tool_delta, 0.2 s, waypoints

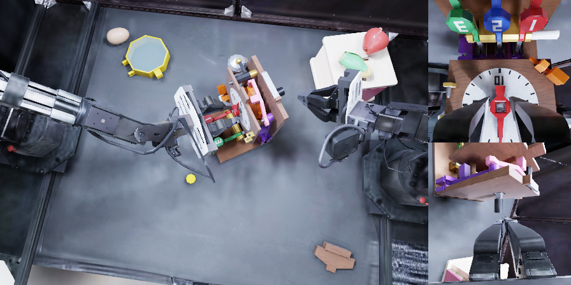R 178 541 225, -75 51 43, -26 -82 51, 0. L 31 583 206, 79 51 34, -39 -1 92, 22. Camera 718, -1 97 23, 100 1 0

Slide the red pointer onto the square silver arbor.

R487490519499506506500 L500500500500500500490
